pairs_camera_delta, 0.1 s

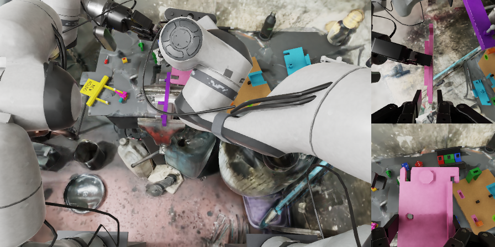R 3 -192 771, 3 -16 99, 99 15 -1, 77. L -69 -263 781, 92 39 -4, 0 11 99, 27. Camera 922, 1 -39 -92

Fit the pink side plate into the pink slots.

R: position x=+0 y=+0 z=+0 rotation rx=-0.1 ry=+0.0 rz=+0.0 grip=-40 | L: position x=+17 y=+7 z=+0 rotation rx=+0.5 ry=+0.0 rz=+0.2 grip=-1
